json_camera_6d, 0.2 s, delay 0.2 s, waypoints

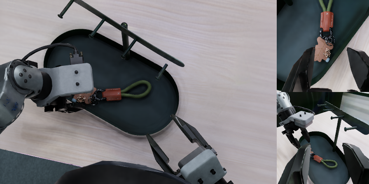R 40 59 601, -58 -74 33, 80 -58 12, 42. L -113 5 755, 50 14 86, 10 97 -22, 45. Camera 807, 0 -20 -98
{"right": {"position": [0.040, 0.059, 0.601], "rotation": [-0.107, -0.333, -0.937, 0.804, -0.583, 0.115], "gripper": 0.042}, "left": {"position": [-0.113, 0.005, 0.755], "rotation": [0.863, -0.198, -0.465, 0.104, 0.970, -0.221], "gripper": 0.045}}

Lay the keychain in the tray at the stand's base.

{"right": {"position": [0.039, 0.058, 0.601], "rotation": [-0.107, -0.343, -0.933, 0.805, -0.581, 0.121], "gripper": 0.042}, "left": {"position": [-0.147, -0.013, 0.706], "rotation": [0.745, -0.210, -0.633, 0.102, 0.974, -0.203], "gripper": 0.045}}
